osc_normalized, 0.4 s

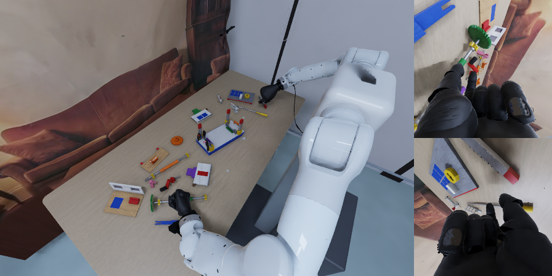R 368 -451 55, -2 17 -99, -77 -63 -9, 25, tips 8 -132 188, 6 -165 191, -6 -136 119, 4 -135 105, 26 -135 103. L 386 423 61, 51 -1 -86, 63 -67 38, 26, tips 16 135 191, 19 172 188, -2 143 106, 14 142 90, 39 133 86. Camera 75 610 843, 39 -54 -75, -81 -59 0

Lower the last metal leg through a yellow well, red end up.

[-0.029, -0.086, -0.021, -0.122, -0.033, 0.069, 0.39, 0.000, 0.000, 0.000, 0.000, 0.000, 0.000, 0.000, 0.000, 0.000, 0.000, 0.000, 0.000, 0.000, 0.000, 0.000, 0.000, 0.000, 0.000, 0.000, 0.000, 0.000, 0.41, 0.000, 0.000, 0.000, 0.000, 0.000, 0.000, 0.000, 0.000, 0.000, 0.000, 0.000, 0.000, 0.000, 0.000, 0.000]
